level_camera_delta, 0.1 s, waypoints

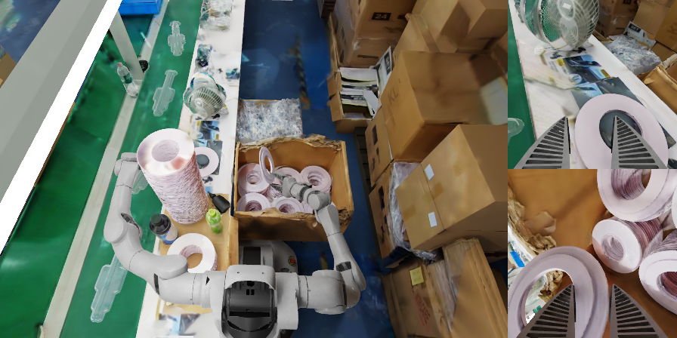R 114 1309 730, -56 55 62, -5 73 -69, 50. L -364 1230 848, 45 64 62, 87 -15 -47, 64. Camera 1321, 1 86 52, 100 -1 0

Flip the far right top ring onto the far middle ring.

R424450506506497528490 L500500500500499500502
